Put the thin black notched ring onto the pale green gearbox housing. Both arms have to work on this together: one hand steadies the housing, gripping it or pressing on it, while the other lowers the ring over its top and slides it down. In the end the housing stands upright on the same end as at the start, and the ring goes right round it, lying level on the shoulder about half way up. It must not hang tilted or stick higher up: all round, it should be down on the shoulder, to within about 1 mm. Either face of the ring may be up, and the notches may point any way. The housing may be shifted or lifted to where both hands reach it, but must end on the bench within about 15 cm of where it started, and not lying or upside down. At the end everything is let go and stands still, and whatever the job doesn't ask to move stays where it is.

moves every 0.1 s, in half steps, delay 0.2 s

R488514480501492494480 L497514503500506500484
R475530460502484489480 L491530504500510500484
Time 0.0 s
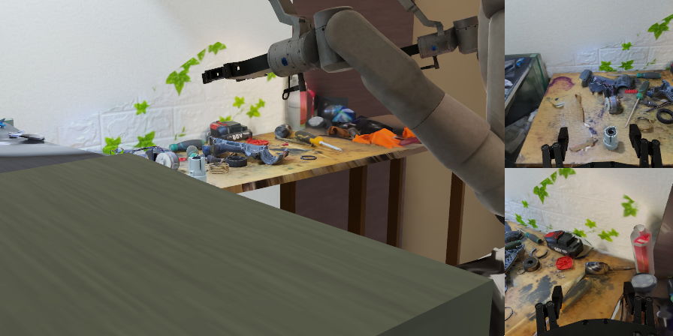C513 R572525668407526525526500597067e670551596 L487523535433525569572503569068e594552479

R469540451501480485487 L488542503500512498489
R467542450501480485500 L489542504502512498500
R466542448503480485500 L487542505502512498500
R466542446503478485500 L487544507500514498500
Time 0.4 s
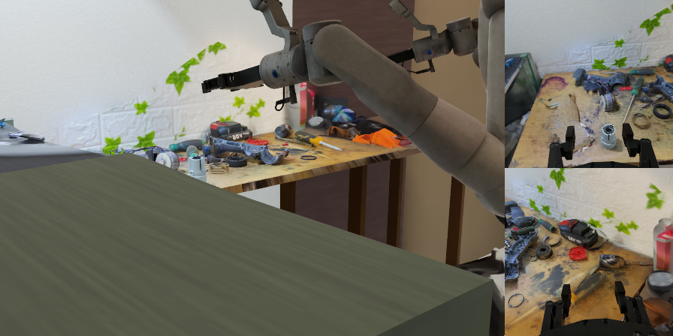C513 R566532658407535513513498599051e672550599 L485530536439525575578503562055e593551477

R466542448502478483500 L487542507500514498500
R467540450503478485500 L487540507500512498500
R467540450501478485500 L488538509500512500500
R465542452501480485500 L488538511502514500500
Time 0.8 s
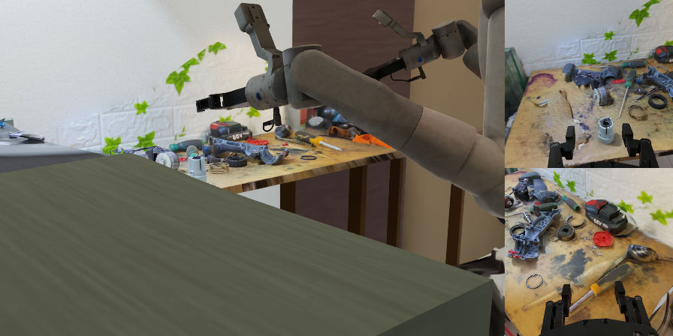C513 R560540649410544500499496600051e673549604 L482538537446525580583502556055e590550475

R465540452503480485500 L488540511502514498500
R465540452503478485500 L488538511500514498500
R466542454503478485500 L488536513500514500500
R466542456503480487500 L488536513502512500500
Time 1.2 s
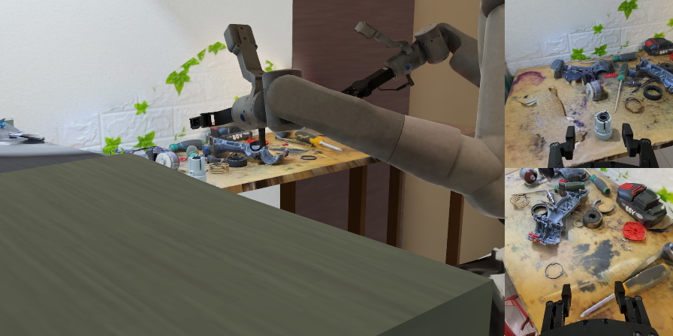C513 R553549639416553488483496598051e670547611 L481546539454525585588502547055e586549474

R466542456503480487500 L489538515502512498500
R464544457503478485500 L489538517500514498500e466484483
R467540462501480487500e468482542 L489532517500512500500e465482479
R477524478503488493500e482486530 L491524508498508500500
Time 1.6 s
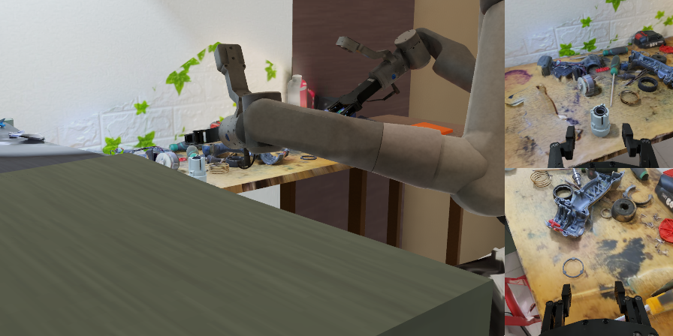C513 R546559629425562476468497595051e665545617 L479553543463524590593501538055e581547473

R483524489503490493500 L494518510500506498500
R483524485503490493500 L494516511502506500500
R483522487503490493500 L496514511502506500500
R487518488501492494500 L496512509500506500500e483486485
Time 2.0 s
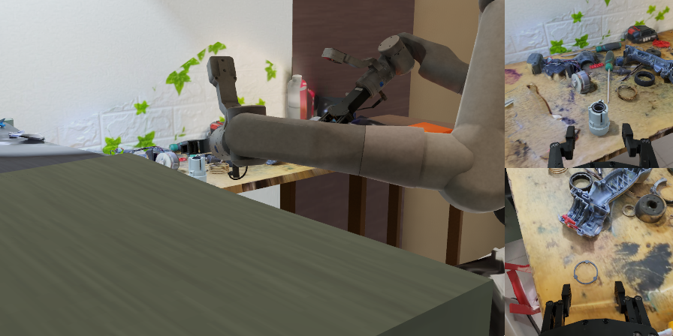C513 R542564625431566471460499592051e661543622 L477558545468524592594501533055e576545471

R488514492501494496500 L495508507e484486481
R490510494502494498500e492488518 L497512503498504500500
R490508494e494488520 L499508506
R494510499502496498500 L497504505
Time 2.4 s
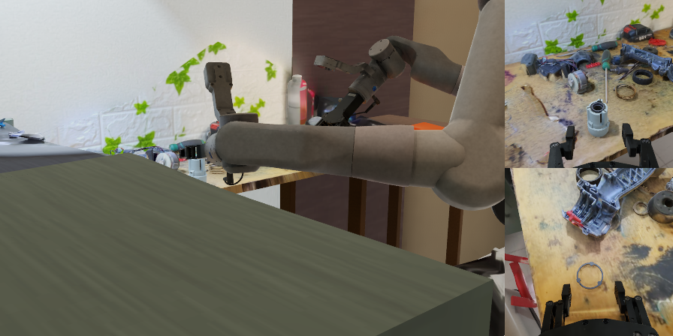C513 R540568622435568467455500590051e657542624 L477560546471524593596501530055e573543470

R495510495501496496500 L499506504500502500500
R493508497502496498500 L499506504e487488486
R495506497 L499506504500502498500e488486484
R498502498 L500508500
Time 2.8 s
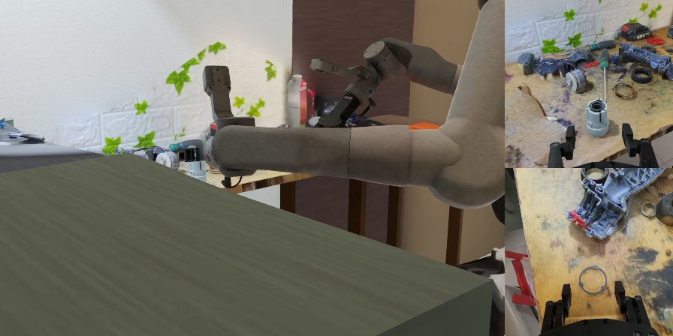C513 R539570622437570466453500588051e656541626 L477560547472523593596500528055e572542470

hold
hold
hold
hold
